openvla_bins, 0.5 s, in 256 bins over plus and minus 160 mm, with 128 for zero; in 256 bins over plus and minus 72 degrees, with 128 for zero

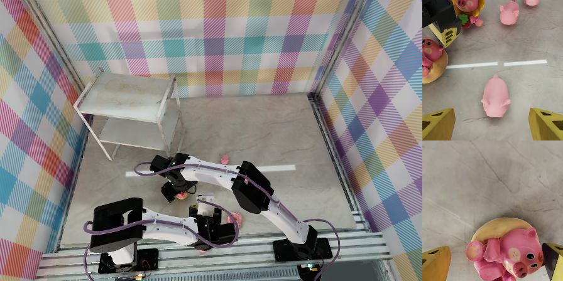R -124 200 1010, -8 47 88, 76 -53 36, 77. L -20 249 933, 0 -31 95, 100 1 1, 58. Camera 977, 0 -56 -83

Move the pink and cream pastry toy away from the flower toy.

128 129 128 128 128 128 199 128 128 128 128 128 128 159
